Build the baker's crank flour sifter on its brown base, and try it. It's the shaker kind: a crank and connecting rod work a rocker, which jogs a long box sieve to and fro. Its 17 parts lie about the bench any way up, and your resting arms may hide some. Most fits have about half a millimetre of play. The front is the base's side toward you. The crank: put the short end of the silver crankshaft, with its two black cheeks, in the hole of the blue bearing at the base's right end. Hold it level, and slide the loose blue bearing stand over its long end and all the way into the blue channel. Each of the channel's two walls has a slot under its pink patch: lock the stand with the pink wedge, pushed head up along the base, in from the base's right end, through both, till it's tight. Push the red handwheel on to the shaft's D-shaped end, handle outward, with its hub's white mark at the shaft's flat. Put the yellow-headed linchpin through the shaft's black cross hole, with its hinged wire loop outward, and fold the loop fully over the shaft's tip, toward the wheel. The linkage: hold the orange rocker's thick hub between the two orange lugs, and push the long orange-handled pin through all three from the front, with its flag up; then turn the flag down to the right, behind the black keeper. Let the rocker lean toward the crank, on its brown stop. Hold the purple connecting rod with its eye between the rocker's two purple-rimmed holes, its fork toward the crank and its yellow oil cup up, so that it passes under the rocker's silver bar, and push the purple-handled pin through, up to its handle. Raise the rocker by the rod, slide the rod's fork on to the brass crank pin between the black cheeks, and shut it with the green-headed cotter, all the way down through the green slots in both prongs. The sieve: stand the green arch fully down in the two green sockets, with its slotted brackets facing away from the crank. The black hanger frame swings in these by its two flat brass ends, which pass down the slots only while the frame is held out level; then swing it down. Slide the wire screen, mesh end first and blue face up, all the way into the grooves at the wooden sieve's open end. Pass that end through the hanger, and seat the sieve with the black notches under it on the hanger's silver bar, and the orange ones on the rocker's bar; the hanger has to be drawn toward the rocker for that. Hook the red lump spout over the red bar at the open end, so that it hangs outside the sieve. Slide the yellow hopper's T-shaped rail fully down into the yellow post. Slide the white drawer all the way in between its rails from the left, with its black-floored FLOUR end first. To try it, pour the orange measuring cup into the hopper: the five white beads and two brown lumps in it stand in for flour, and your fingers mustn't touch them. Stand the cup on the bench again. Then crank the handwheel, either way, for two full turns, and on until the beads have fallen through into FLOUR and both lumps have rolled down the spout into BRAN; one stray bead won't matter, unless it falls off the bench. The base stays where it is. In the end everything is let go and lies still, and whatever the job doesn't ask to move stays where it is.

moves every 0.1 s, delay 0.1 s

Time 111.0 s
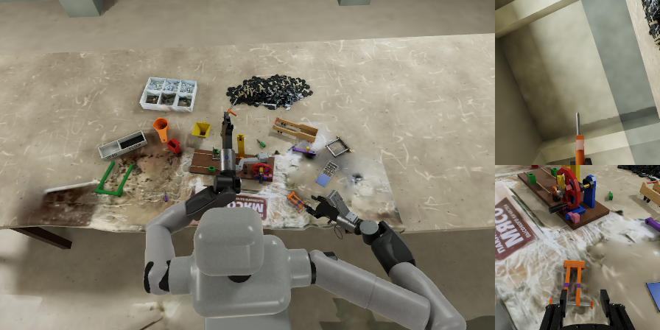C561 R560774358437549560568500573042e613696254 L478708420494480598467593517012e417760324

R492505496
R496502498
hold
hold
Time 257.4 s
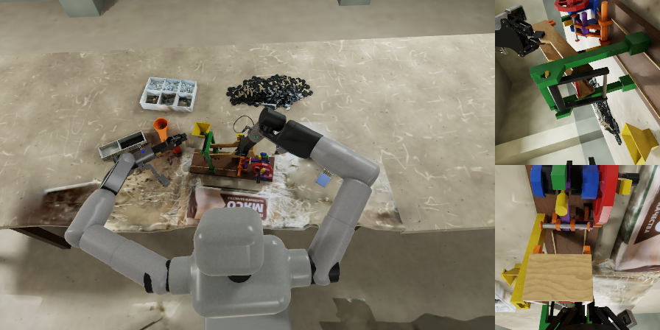C561 R486746399450586505490500401006e580687346 L433747421582506557482597516020e376716310

hold
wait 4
R493503501501500503495
R486505502501500505495
R482506500500500507495
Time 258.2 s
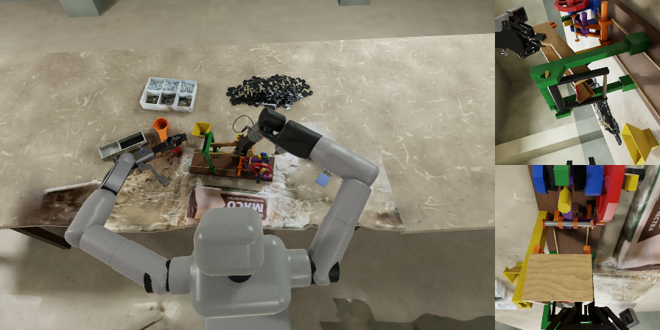C561 R484746400448585506489500401006e580689346 L433747421582506557482597516020e376716310

R482506501501500507495
R482507501501500507495
R483507501501500507495
R489511500500500501495
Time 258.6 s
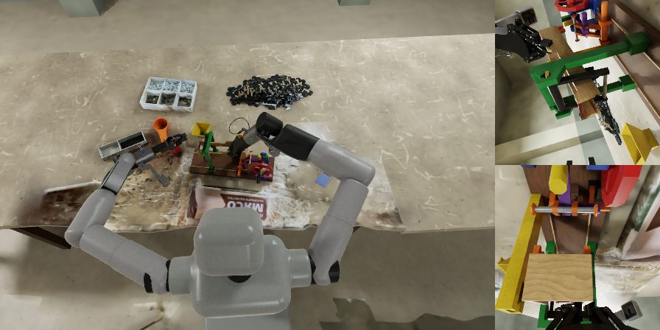C561 R477749401439579507489501401006e579693348 L433747421582506557482597516020e376716310

R494515499499500496495
R504510498499499497495
R515506497
R513503497
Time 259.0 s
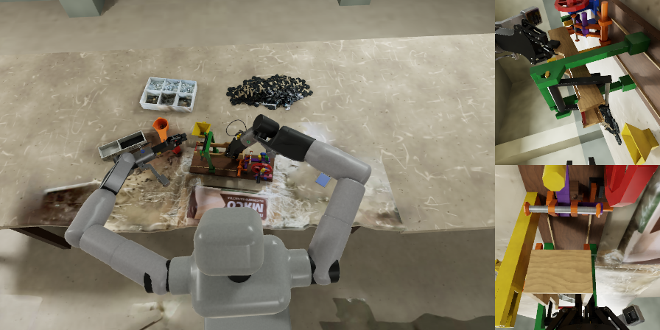C561 R476752400441580506489500401006e578695349 L433747421582506557482597516020e376716310

R511498499501501502495
R511498498501500503495
R512499499
R507500499
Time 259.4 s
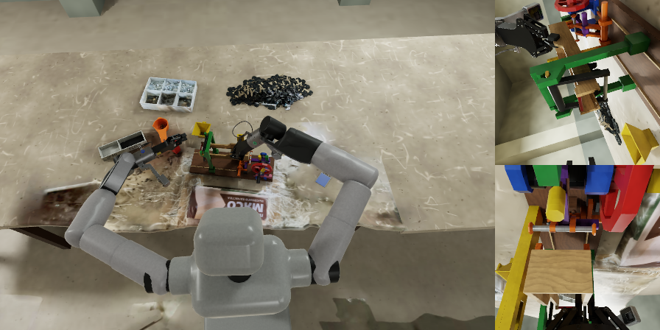C561 R481752400439579507489500401006e583695347 L433747421582506557482597516020e376716310

R505500499500500502495
R506499499
R508500499501500503495
R507500498501500503495
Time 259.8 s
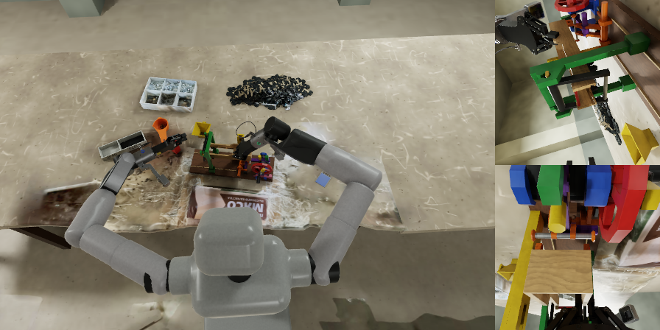C561 R483752400437578507489500401006e586696345 L433747421582506557482597516020e376716310

R508500499
R505499499500500502495
R502499499
hold
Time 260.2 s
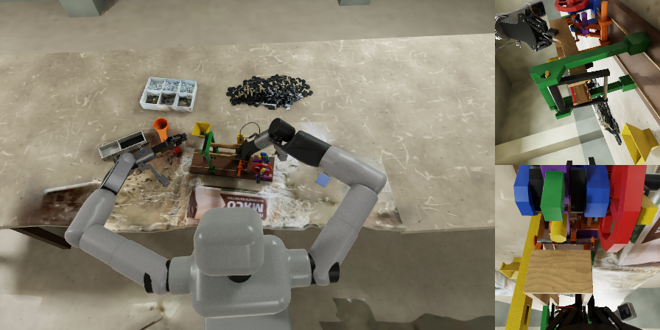C561 R486752400435576507489500401006e589697344 L433747421582506557482597516020e376716310

hold
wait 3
R501502500
R502505500500500501495
R502505500
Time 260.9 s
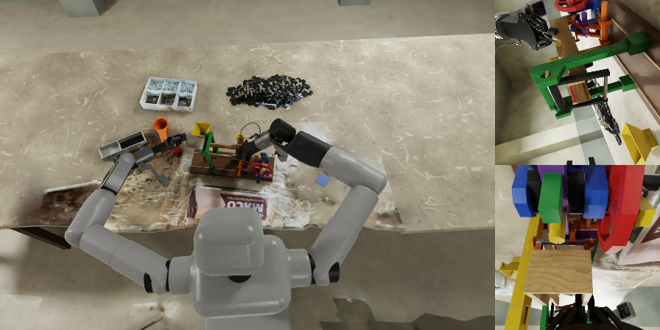C561 R486752399434575507489500401006e589698344 L433747421582506557482597516020e376716310

R503506500500500501495
R502507499
R503509499500500501495
R502509499500500502495
